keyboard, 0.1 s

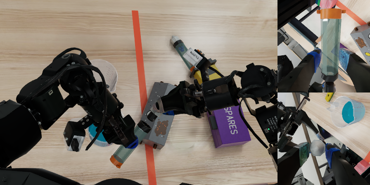R 159 637 242, -79 61 -7, 59 78 19, 23. L 110 682 185, 62 70 -37, -27 63 73, 27. Camera 865, 17 91 39, 98 -18 0

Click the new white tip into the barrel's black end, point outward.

R> a1 f2 s1 x23 L> x27
